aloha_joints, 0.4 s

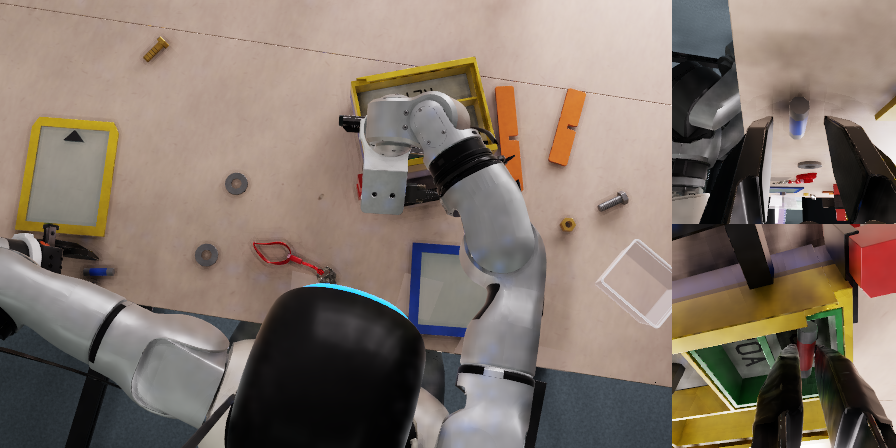R joints -98 -13 79 52 -29 -56 59, 324 31 62, 16 6 -99, -25 97 2, 9. L joints -28 90 -135 51 96 85 50, 61 342 16, 15 -51 -85, 96 29 -1, 29. Camera 56 7 920, 17 6 -98, 30 -95 0
[-0.487, 1.567, -2.357, 0.890, 1.669, 1.485, 0.878, 0.35, -1.708, -0.222, 1.387, 0.913, -0.509, -0.979, 1.032, 0.11]

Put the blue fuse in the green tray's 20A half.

[-0.480, 1.568, -2.356, 0.890, 1.654, 1.486, 0.893, 0.00, -1.708, -0.222, 1.387, 0.913, -0.509, -0.979, 1.032, 0.00]
